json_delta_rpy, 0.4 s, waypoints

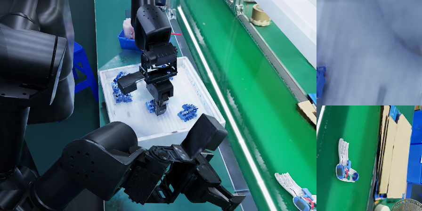R 367 -325 206, 81 22 -54, 27 -96 1, 107. L 287 71 48, 0 0 -100, -31 95 0, 0. Camera 161 -708 780, 11 73 -67, 99 -16 -1

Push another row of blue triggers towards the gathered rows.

{"left": {"position": {"x": -18.9, "y": 56.3, "z": 0.5}, "rotation": {"roll": 0.1, "pitch": -0.1, "yaw": 0.0}}}
